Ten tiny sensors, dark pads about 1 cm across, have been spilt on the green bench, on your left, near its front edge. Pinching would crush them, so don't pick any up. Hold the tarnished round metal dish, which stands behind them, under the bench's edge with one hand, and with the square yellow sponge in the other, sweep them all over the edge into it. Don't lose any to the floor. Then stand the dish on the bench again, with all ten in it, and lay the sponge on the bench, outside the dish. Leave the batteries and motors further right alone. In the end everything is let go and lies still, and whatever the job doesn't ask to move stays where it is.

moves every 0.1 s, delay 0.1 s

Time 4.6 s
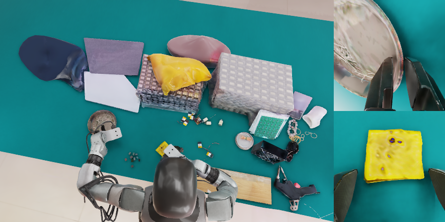C569 R504753292450573546569501573077e565715253 L423753313489593536529538412013e431695253

L501504498
L502504498
R501501500500500500474 L502504498499500500488
R500500500500500500474 L502504498499500499488
R500500500500500500485 L501502499
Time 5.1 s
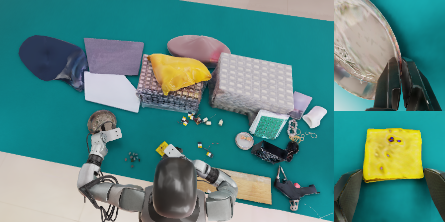C569 R504753292451574546569500573062e565715252 L423753313489593536528538412003e431695253

R500500500500500500493 L502502498
R500500500500500500493 L503502499
R500500500500500500493 L503502499
R500496500 L502498498
R500492500 L502494499
R500483500 L501485499
R499476501 L501477500
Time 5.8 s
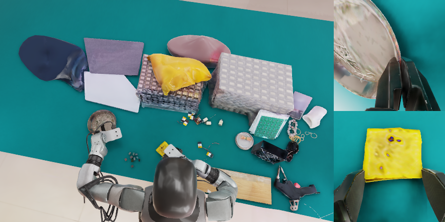C569 R504752292451574546569500573058e564716253 L423753313488593536527538412002e431694253

R499476501 L501476502
R499481500 L500477506
R500489500 L501484505
R499494500 L499489505
R499497500 L499492505
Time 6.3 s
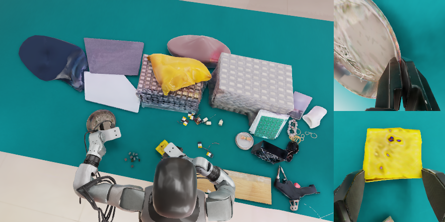C569 R504745292451574546569500573058e563716254 L424747311489594534528535411002e430690252

R499497500 L498492505
R499497501 L498492505
R499497501 L498492505
R499498500 L499494504
L500497503
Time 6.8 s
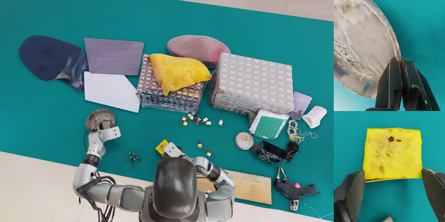C569 R504745292451574546569500573058e563716254 L423746312489593534528536411002e429690252

L500498502
L500499502
hold
hold
hold
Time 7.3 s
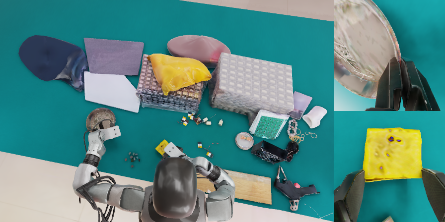C569 R504745292450573546569500573058e563716255 L423745313489593536528537412002e429689252

hold
R498500501 L500501494
R496500501500498500490 L500500489500502500499
R495501502500497500490 L501499487
R496503501500496499490 L503497490502504499499
R496503501500497499490 L505497491502504499499
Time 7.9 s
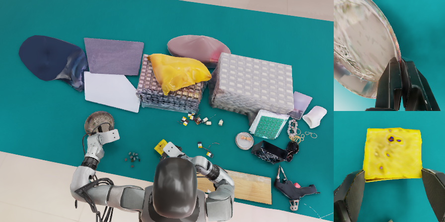C569 R502744293449573545567501574058e562715256 L422746308488593534527536411002e428687249

R497503502500497499490 L504497490501504499499
R495503503500496499490 L505496489502504499499
R492502503500495499490 L504496487502504499499
R491503504500494499490 L505495486502505499499
R490503504500494499490 L506493489504505498499
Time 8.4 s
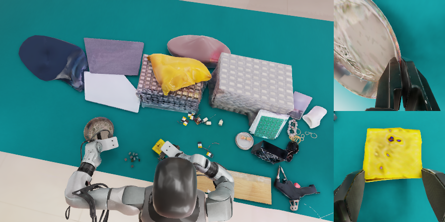C569 R500745294447573542562500579058e561714259 L421747300489594533523535409002e427681243

R490504504500493499490 L505493485504506498499
R489504505500492499490 L504493480504507499499
R488503505500492499490 L502493469503509501499
R488504506500492499490 L502493461503511501499
R488503505500492499490 L502494450502513501499
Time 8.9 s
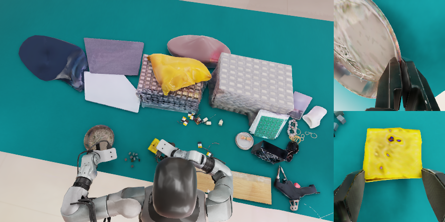C569 R495745295443574535552500585058e559711265 L422746287494593535517536408002e428680230

R488503506500492499490 L503495443501515501499
R488503506500492499490 L504496439501516501499
R488503506500492499490 L505497437501516500499
R488503506500492499490 L505499433500515500499
R488502506500492500490 L504500430499514500499
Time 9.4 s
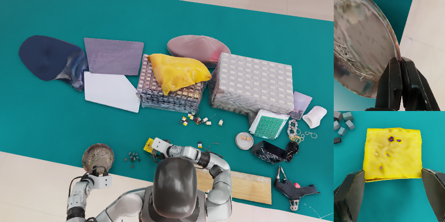C569 R489746297439575526540501592058e556707270 L422744262500592539499539408002e437675210

R489502507501493500490 L505501430498514499499
R489502508501493500490 L505501429497513499499
R489502508501493499490 L505503432496511499499
R490502508501494499490 L506504433495510499499
R491501507501494499490 L510513444495509499499
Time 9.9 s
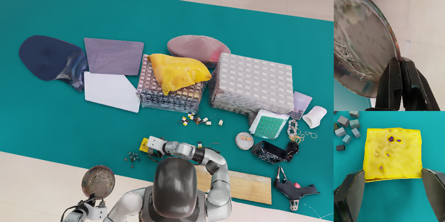C569 R483747298437575518529501596058e552704274 L423745237508591540479541411002e445673202

R492501507501494500490 L514520453495508499499
R494500507501495500490 L520532466495506499499
R495500507502497500490 L523537474495505499499
R495499507502497499490 L525541480496504499499
R495499507502497500490 L526541480495504499499e513526494
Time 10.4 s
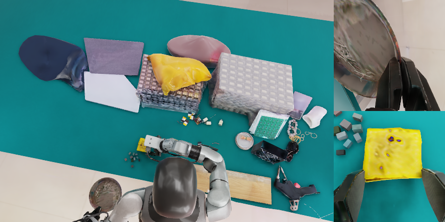C569 R480748299436576513522502598058e549702276 L428756227513591539468541415002e448680199

R496499507501497500490 L527540481495504499499
R496499506501497500490 L527538481495504499499
R497498506 L528528488495503499499
R500499506 L530519496495502499499
R501499505 L533507506495501499499
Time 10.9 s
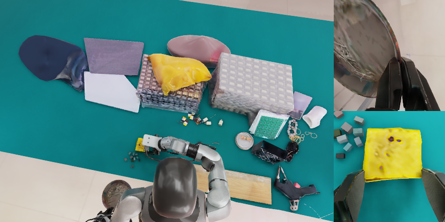C569 R478748300435576510517502598058e546701277 L438771226514592537463540416002e452691198

R500498505 L534501514496500499499e511497494
R500498505 L535497519497499498499e511497494
R500498505 L536497521498498497499
R500498503 L533497516498498497499
R500499502 L529497513498499497499
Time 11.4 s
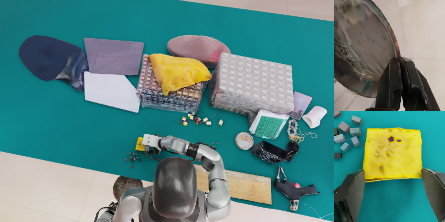C569 R479748301436576510517501599058e546701277 L449772236514593535461537416002e457693197

L520498504498499498499
L514499499498499497499
L510500494498498497499
L509500493498498497499
L509500493498498497499
